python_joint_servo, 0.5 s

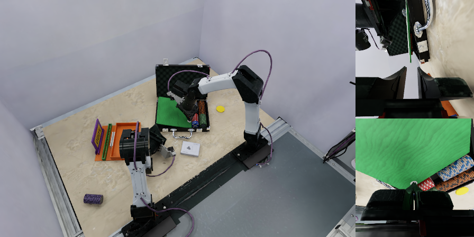R joints 28 105 70 -40 3 12, 313 -146 47, 24 6 -97, 25 -97 1, 0. L joints -29 118 25 79 31 107, 342 47 69, 47 -85 -21, 5 27 -96, 30. Camera -248 336 980, 50 -36 -78, -58 -82 1
right.servo_j([0.486, 1.838, 1.220, -0.700, 0.059, 0.214])
right.gripper.move(0.000)
left.servo_j([-0.515, 2.052, 0.439, 1.371, 0.542, 1.875])
left.gripper.move(0.030)

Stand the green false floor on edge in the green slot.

right.servo_j([0.486, 1.855, 1.211, -0.668, 0.057, 0.213])
left.servo_j([-0.522, 2.080, 0.452, 1.406, 0.532, 1.869])
